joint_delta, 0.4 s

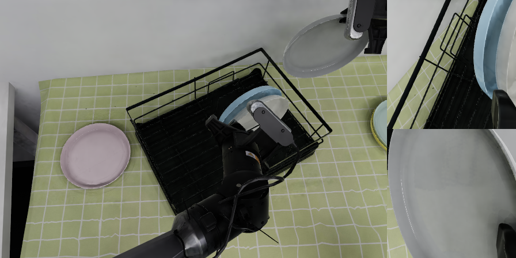R joints -4 110 -121 19 67 -95, 504 -275 315, 62 22 -75, 78 -11 61, 9. L joints -63 101 -80 54 51 -40, 324 -39 216, 76 -13 -63, -53 -68 -50, 15. Camera 89 66 732, 42 -4 -91, -8 -100 0

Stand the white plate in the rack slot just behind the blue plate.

R496490502504500495491 L507519500515470481499
